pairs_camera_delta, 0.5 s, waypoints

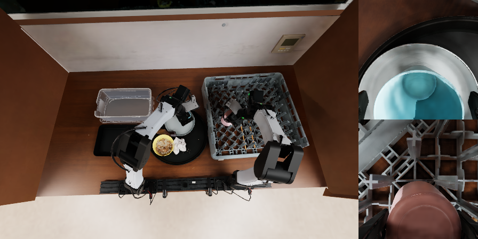R 288 -22 861, -30 4 95, 66 -72 24, 63. L 33 -29 866, 31 17 94, 47 83 -31, 95. Camera 895, -1 -36 -93

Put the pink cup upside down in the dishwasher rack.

R: position x=-4 y=+6 z=+6 rotation rx=-1.5 ry=-1.3 rz=+0.6 grip=-40 | L: position x=+0 y=+5 z=+15 rotation rx=-1.7 ry=-1.0 rz=+0.2 grip=+1
